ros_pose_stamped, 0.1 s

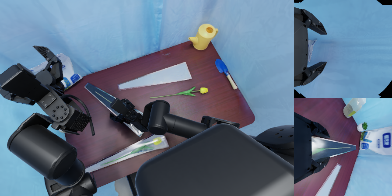R 392 127 15, 59 39 -71, 55 -83 0, 83. L 487 293 470, 89 45 -5, 45 -89 0, 108. Camera 155 40 836, 26 -10 -96, -36 -93 0
right_pose: {position: {x: 0.3920, y: 0.1266, z: 0.0151}, orientation: {x: -0.885, y: -0.266, z: -0.366, w: 0.112}}
right_gripper: {position: 0.0830}
left_pose: {position: {x: 0.4873, y: 0.2934, z: 0.4702}, orientation: {x: -0.706, y: -0.168, z: -0.669, w: 0.160}}
left_gripper: {position: 0.1080}

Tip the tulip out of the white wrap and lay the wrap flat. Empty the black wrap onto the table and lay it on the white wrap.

right_pose: {position: {x: 0.3905, y: 0.1174, z: 0.0263}, orientation: {x: -0.861, y: -0.333, z: -0.359, w: 0.136}}
right_gripper: {position: 0.0718}
left_pose: {position: {x: 0.4872, y: 0.2935, z: 0.4702}, orientation: {x: -0.706, y: -0.168, z: -0.669, w: 0.160}}
